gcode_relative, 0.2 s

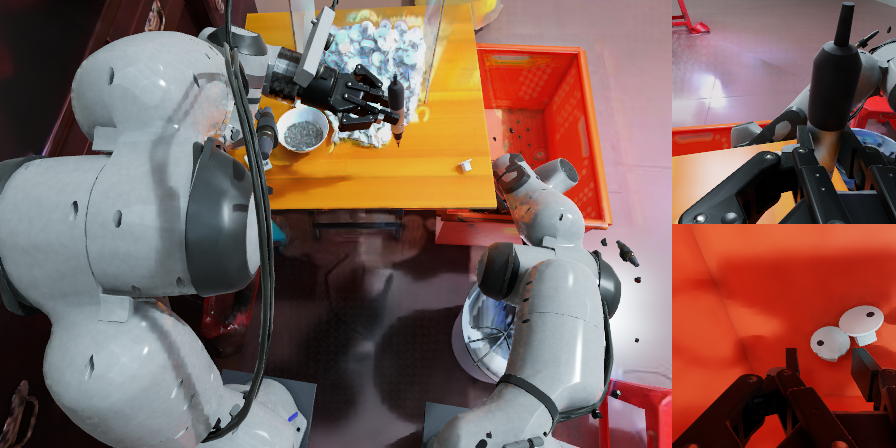R 635 -268 69, -4 44 -90, -31 -86 -41, 46. L 541 14 690, -8 -96 -27, -100 9 0, 26. Camera 65 1 1310, 37 12 -92, 15 -99 -7

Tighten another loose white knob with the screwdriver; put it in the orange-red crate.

T1 G91 G1 X0.0 Y0.0 Z0.0 A0.0 B0.0 C0.0 S45.4
T2 G91 G1 X0.3 Y-0.1 Z-0.4 A0.0 B0.0 C0.0 S0.0
